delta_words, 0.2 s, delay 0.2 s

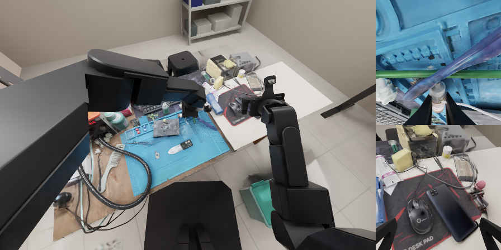R 283 407 347, 6 54 84, 99 -16 3, 99. L -17 547 362, -36 93 8, 6 11 -99, 15. Base. Camera 565, 0 87 48, 100 0 0

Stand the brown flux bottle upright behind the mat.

R right 0 tipaway 0 L left 7 up 29 tipaway 0 close 7 B500500500
